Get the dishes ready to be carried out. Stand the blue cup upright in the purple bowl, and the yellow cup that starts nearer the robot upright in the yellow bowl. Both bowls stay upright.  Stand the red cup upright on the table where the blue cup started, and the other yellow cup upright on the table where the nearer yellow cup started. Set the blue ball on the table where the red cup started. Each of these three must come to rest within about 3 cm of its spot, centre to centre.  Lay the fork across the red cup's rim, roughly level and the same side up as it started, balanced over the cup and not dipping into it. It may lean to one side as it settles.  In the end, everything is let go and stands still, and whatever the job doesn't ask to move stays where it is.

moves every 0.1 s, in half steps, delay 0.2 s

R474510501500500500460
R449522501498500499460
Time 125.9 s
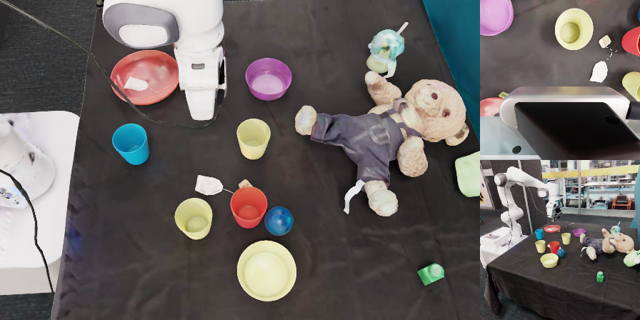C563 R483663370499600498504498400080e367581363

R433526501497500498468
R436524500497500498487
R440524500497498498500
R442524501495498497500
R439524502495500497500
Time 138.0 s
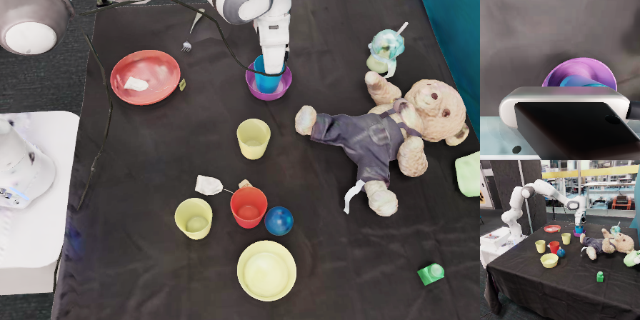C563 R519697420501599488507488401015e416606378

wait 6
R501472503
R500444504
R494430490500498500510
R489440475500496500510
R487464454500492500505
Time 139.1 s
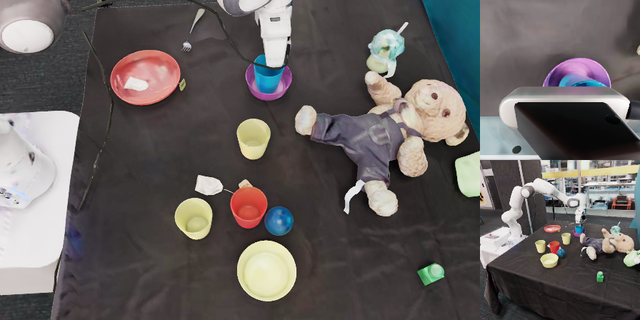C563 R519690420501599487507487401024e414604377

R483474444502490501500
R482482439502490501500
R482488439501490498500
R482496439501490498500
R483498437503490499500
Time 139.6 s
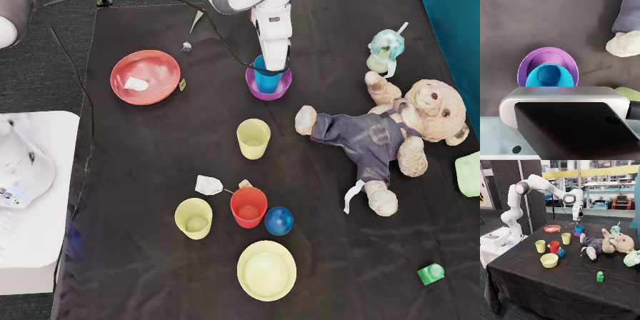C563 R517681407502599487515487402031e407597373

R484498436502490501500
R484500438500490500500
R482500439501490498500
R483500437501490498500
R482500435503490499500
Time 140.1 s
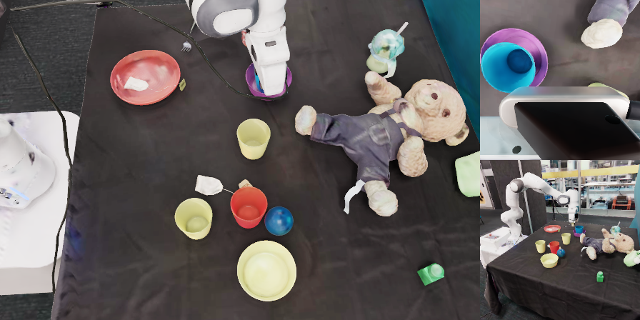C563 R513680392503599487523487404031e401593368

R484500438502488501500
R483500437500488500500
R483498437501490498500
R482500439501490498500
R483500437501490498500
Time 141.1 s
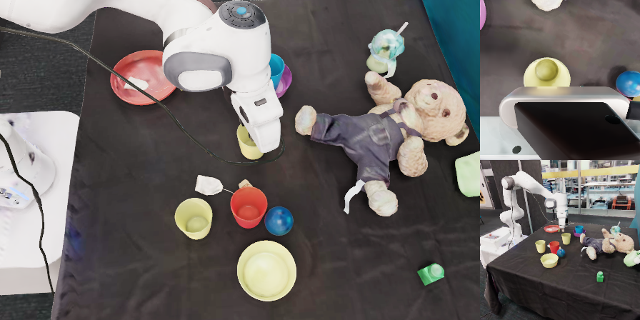C563 R506680357505599489543487410031e391587361

R483502437501490498500
R483506437501490498500
R487508446501490498500
R491506467503494499500
R493512475503496499500
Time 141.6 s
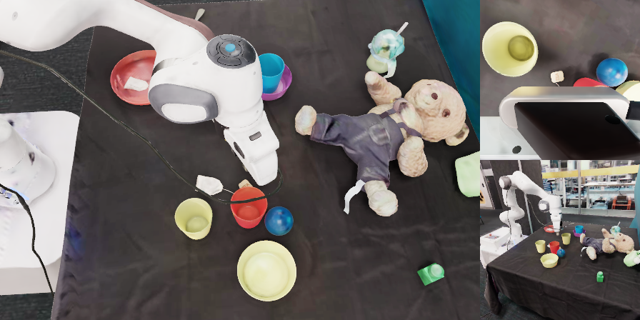C563 R502681340506599489551487415031e389586359

R495518481
R497524477500498500500
R497518480
R499512486498498499500
R498508487
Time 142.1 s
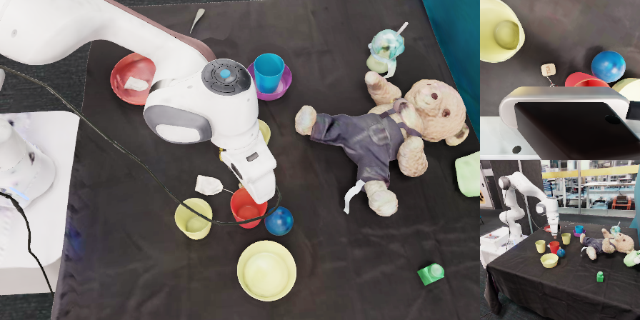C563 R501685333506599490554488417031e390587357

R497512489501498498500
R497512489
R498510487
R498508492
R498504496
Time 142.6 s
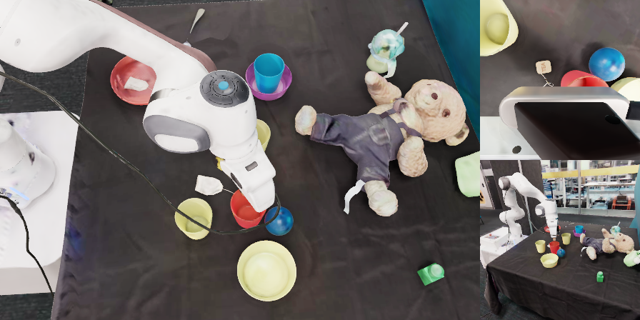C563 R501688330507599490555488417031e391587356

hold
hold
hold
R501524498
R503548495
R506554494
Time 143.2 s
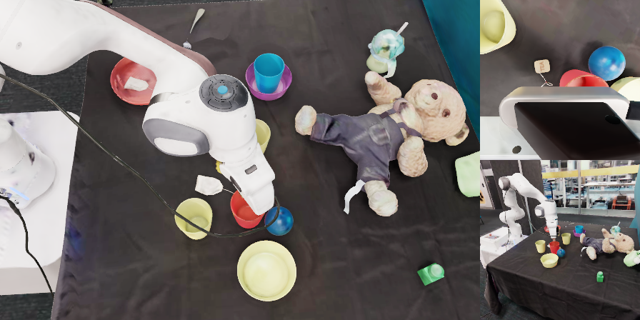C563 R500689330507599490555488417031e392588356

R506538494
R501510498497498501468
R500502500497498501468
R500500500500500500484
hold
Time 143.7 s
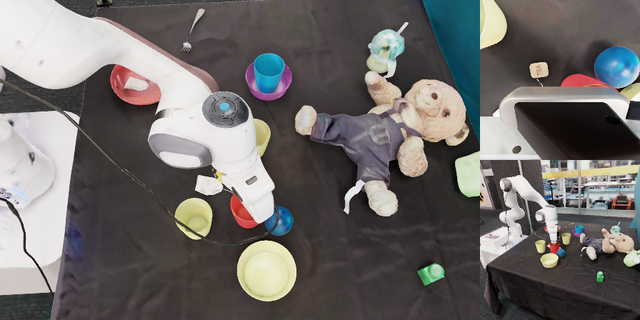C563 R501698329507599490555488418010e396590354

hold
hold
R500486500
R500472500
R498448499
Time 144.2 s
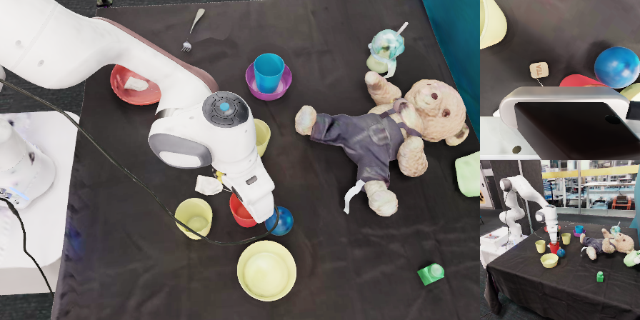C563 R501698329507599490555488418004e396590355

R498436499
R499460502
R499490502
R502508501
hold
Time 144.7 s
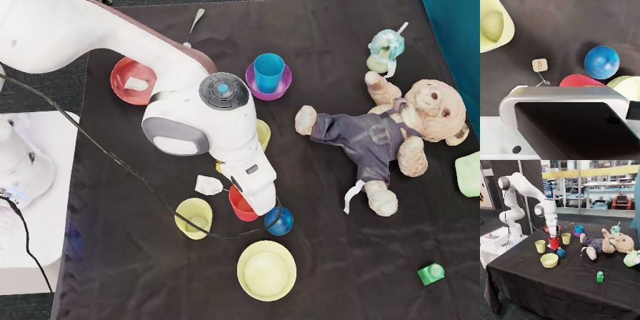C563 R501687329507599490555488418004e391587356

hold
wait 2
R495472502
R491444504
R476432514
R468442521
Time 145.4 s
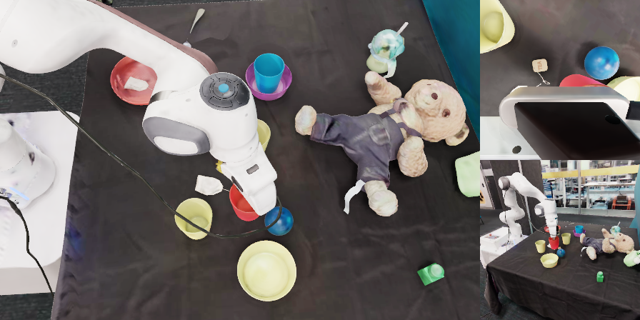C563 R501684329508599490555488418004e390587356

R456466528
R448472530
R440484533
R439490534
R439500534
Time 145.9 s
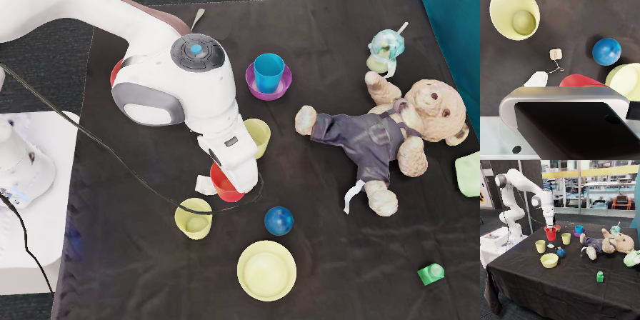C563 R491672335507599490555488418004e376583360

R441504535
R442508534
R442510534
R444512535
R444512535
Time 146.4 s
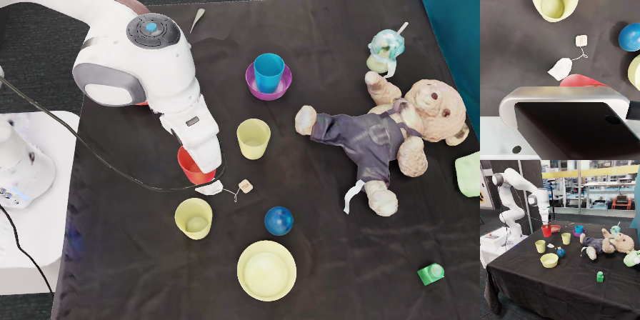C563 R475672344507599490556488418004e361581365

R442514534
R442514534
R442512534
R445512533
R442514534
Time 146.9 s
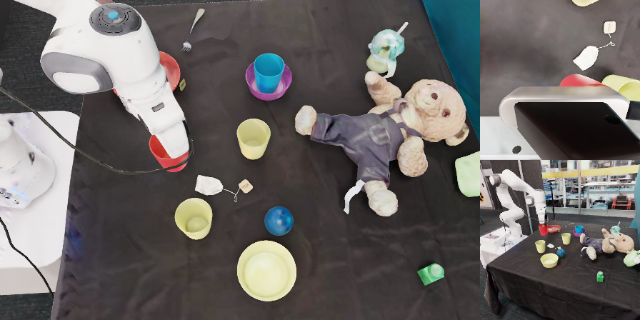C563 R460675353507599490556488418004e346582368

R442514534
R442516534
R442518534
R445526533
R448530530
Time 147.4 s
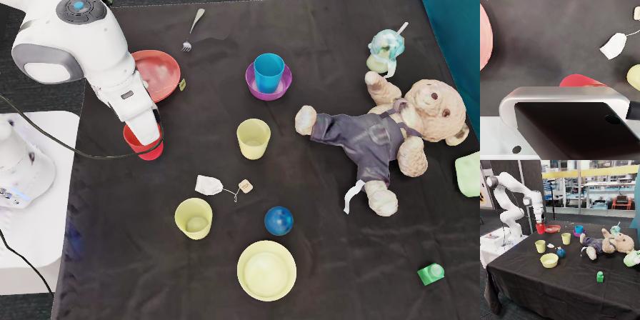C563 R446679361507599490556488418004e331586369

R460542521
R473544515
R486536508
R496530507
R501528503
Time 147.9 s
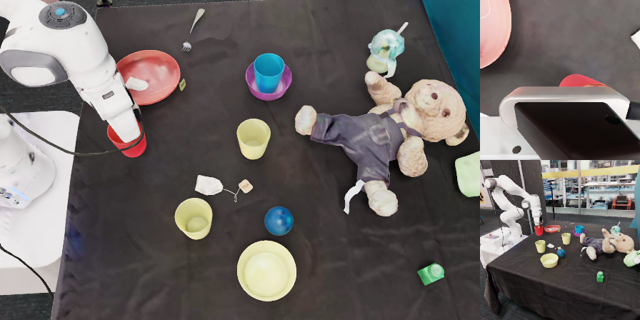C563 R435688367507599490555488418004e323590369

R502528501
R502520501
R502516501
R500516500
R500516500
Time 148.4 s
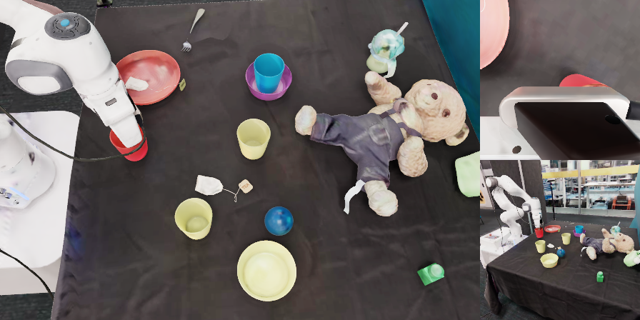C563 R435694368507599490555488418004e326588368

R500514500
R502510501
R501508498
R501506498498500499519
R501504498498500499519
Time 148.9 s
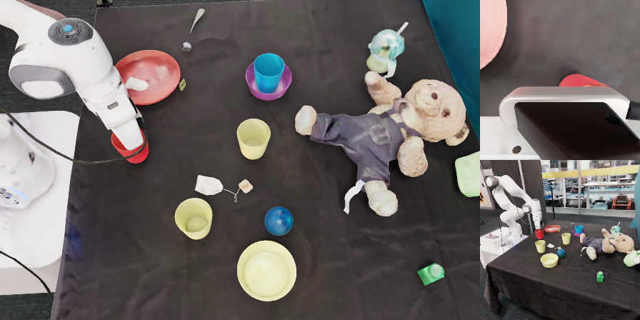C563 R435697368507599490555488418004e329586368

R500502500500500500512
hold
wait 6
R499472502
R497444505
R506428494500504500510
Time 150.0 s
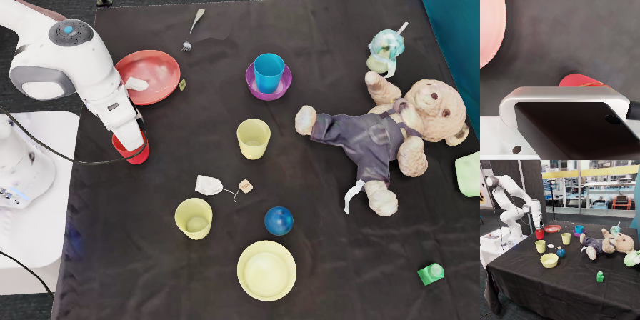C563 R435697368507599490555488418021e329587369

R514440483499506502510
R534462464499512502505
R544472456497516501500
R548486451497516501500
R547492453500516500500
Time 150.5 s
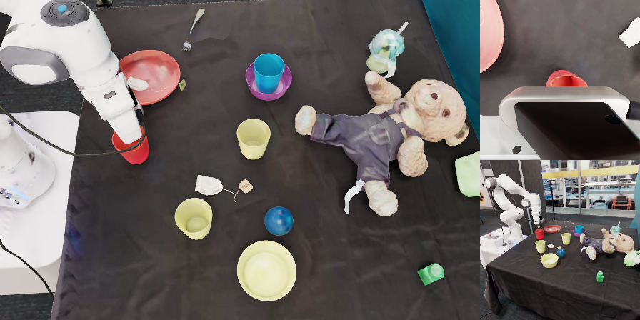C563 R439683363507599490550488414031e325589369

R547496453500516500500
R548496451497516501500
R549498454497516501500
R549500454500516500500
R548502451500516500500
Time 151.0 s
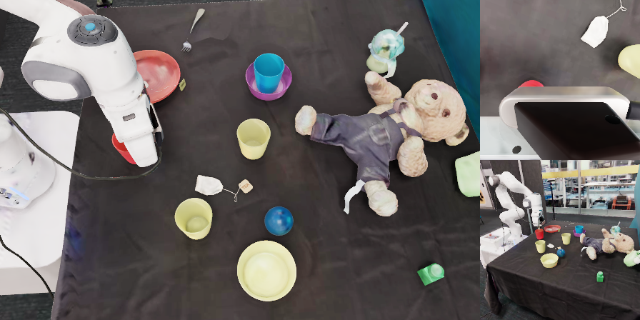C563 R452682351505599489536488407031e341583370

R548500451497516501500
R547500453497516501500
R547500453498516499500
R547502453500516500500
R544504456500516500500
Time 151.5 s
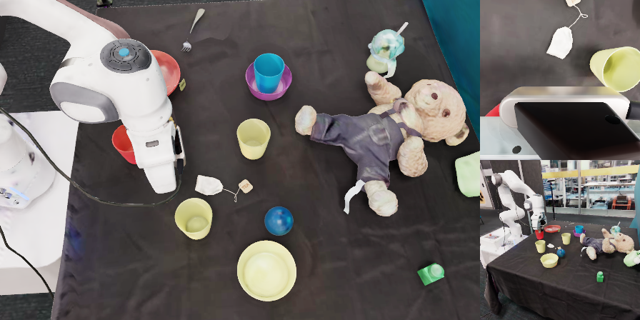C563 R464682338503599488521488403031e357581367

R529502473499510502500
R518508480497506501500
R516512484
R518516480498504499500
R517512482500504500500
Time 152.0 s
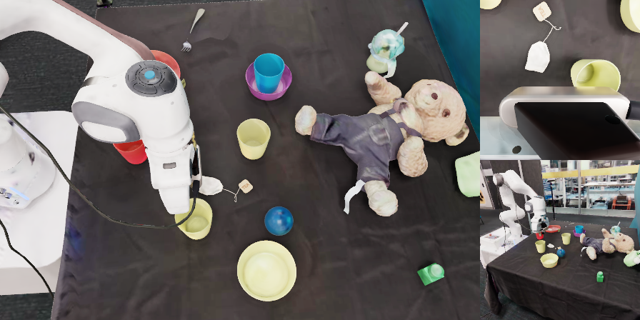C563 R472684330502599488511488401031e367581363

R511506488
R510504490500504500500
R509506489
R510506490
R509506492498502499500
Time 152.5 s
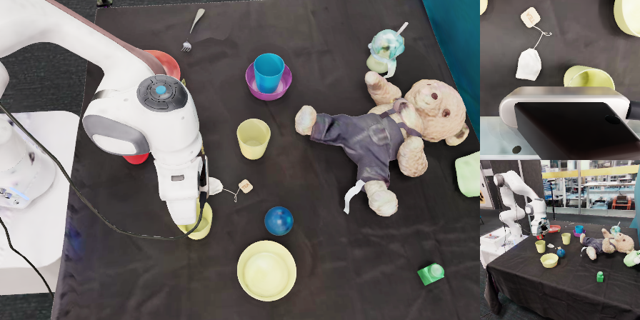C563 R475687326501599488508488401031e373582361

R508504493
R503500495
hold
hold
hold
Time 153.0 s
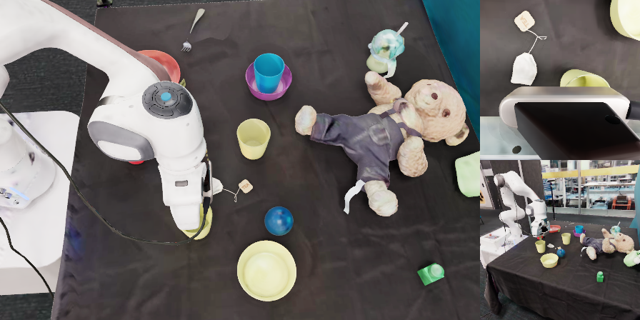C563 R477689325501599488507488401031e376582359

R500522496
R501546494
R502554492
R503538495
R501512498500500500469
R500502500500500500469
R502500501500500500484
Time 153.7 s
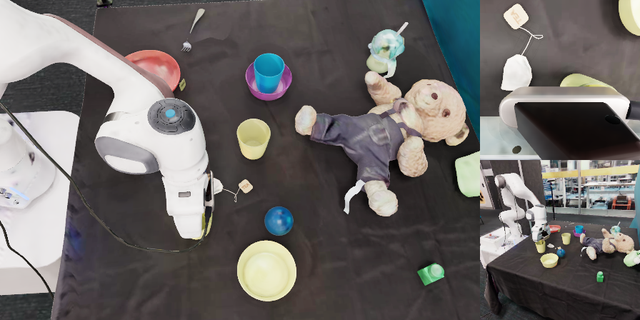C563 R477698324501599488507488401023e380584357

hold
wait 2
R500486500
R500474500
R499448502
R498434503
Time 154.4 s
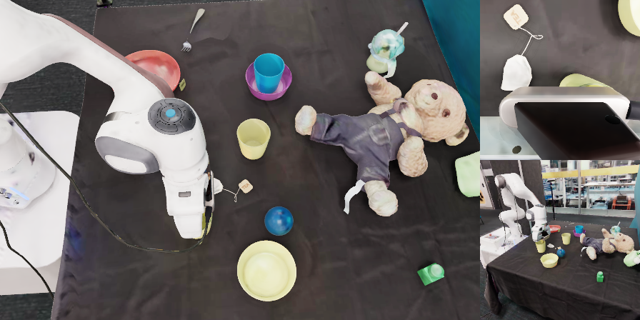C563 R477697323501599488507488401004e380583357

R498456503
R497488501
R500510500
hold
hold
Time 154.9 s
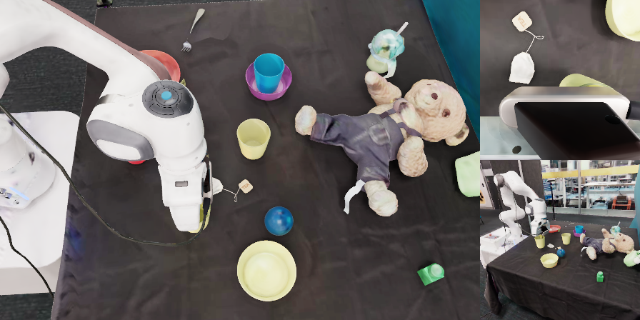C563 R477687324501599488507488401004e375582359

hold
R512478491
R527458481
R540458470
R548476468
R552492465
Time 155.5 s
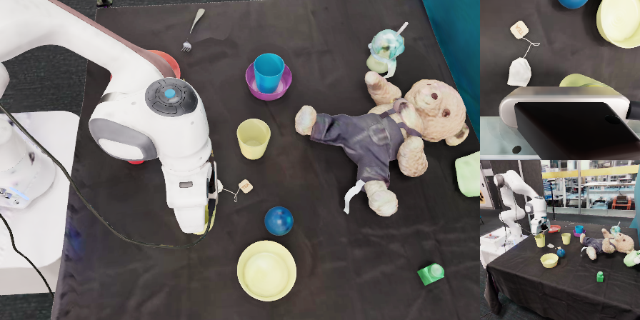C563 R481682321502599487507487401004e376583359

R553488463
R552486465
R553490463
R553498463
R554498462
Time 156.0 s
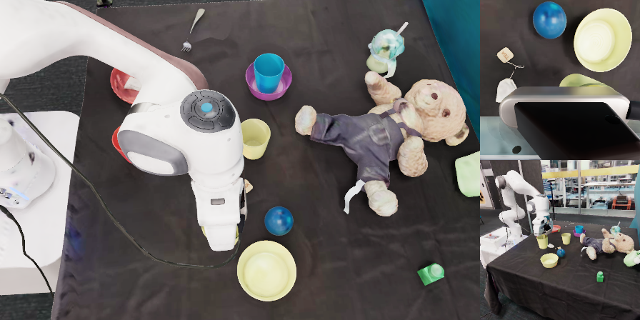C563 R494678312502599488507488401004e387586354

R553502463
R553508463
R549522466
R547530469
R532542479
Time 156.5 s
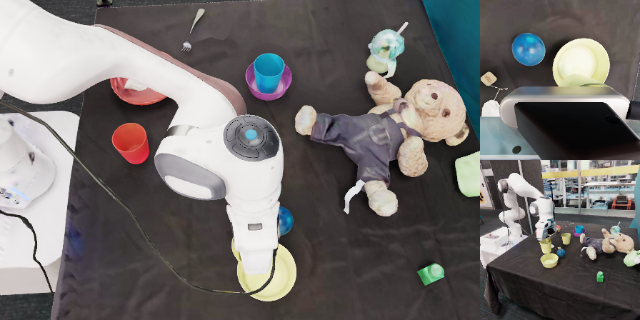C563 R508679302502599488507488401004e399592348

R519544488
R508536493
R504528498
R501524498
R498524499
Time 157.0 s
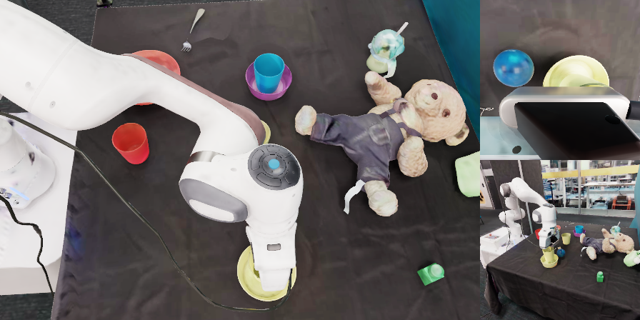C563 R514689298501599488507488401004e407599344

R499520497
R501514498
R500514500
R500516500
R500514500
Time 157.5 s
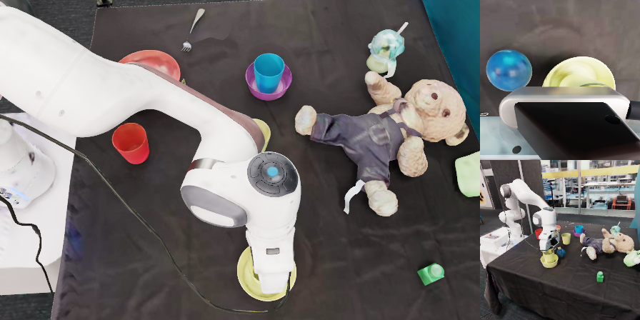C563 R514694298501599488507488401004e409600343

R501510498
R501506498
R501504498498502499519
R500504500498502499519
R498504499499500502512
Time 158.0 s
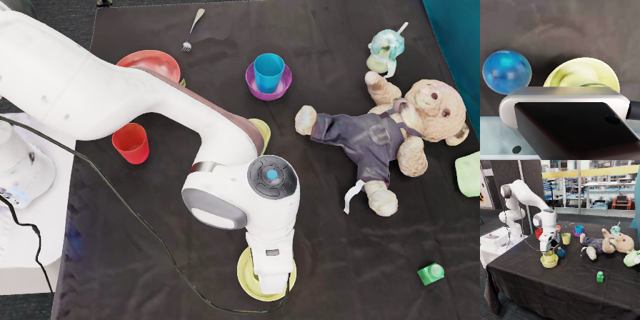C563 R514697298501599488507488401007e409601343

hold
hold
hold
hold
hold
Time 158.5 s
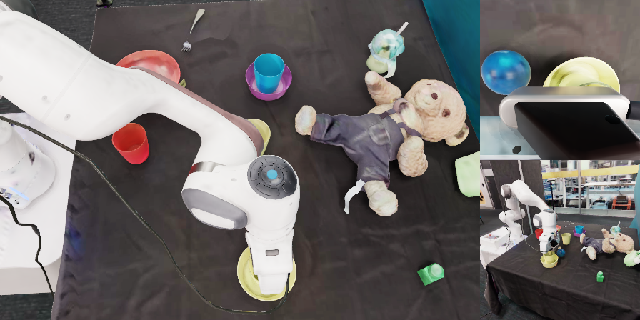C563 R514697298501599488507488401021e409601343

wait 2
R502472505
R503444511
R509446533503488499540
R515472550506476501540
R519500548508470502540
R517502535510466503523
R515500529511464501509
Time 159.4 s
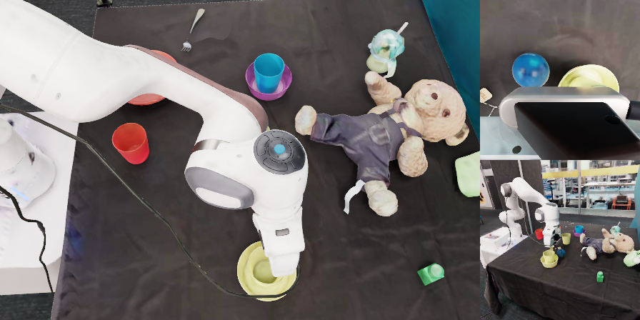C563 R517689306502599490519490402063e408599345

R514506531511464501500
R513514526508474502500
R511518518506486501500
R507516511504490500500
R506512510503490499500
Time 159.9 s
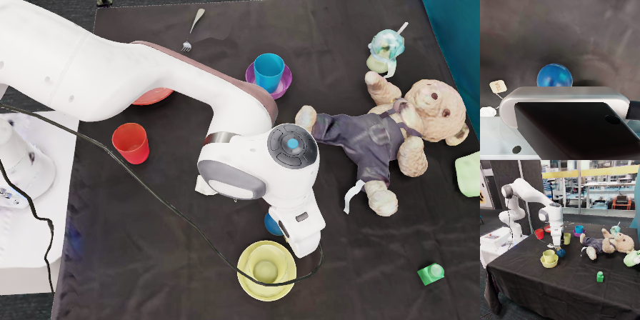C563 R520691313501600497547497412079e410601345

R504508509503492499500
R506510510503494499500
R506510510503494499500
R506510510503492499500
R504506505
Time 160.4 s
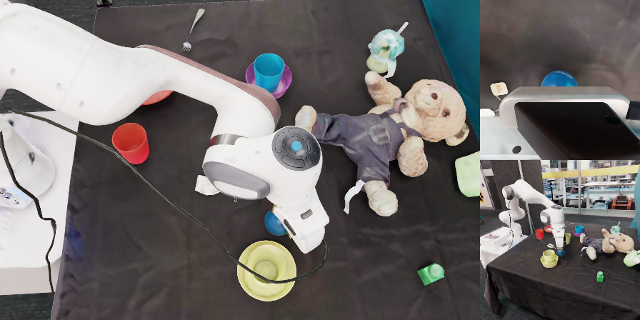C563 R521694316500600499553499415079e412602344

hold
hold
hold
hold
hold
hold
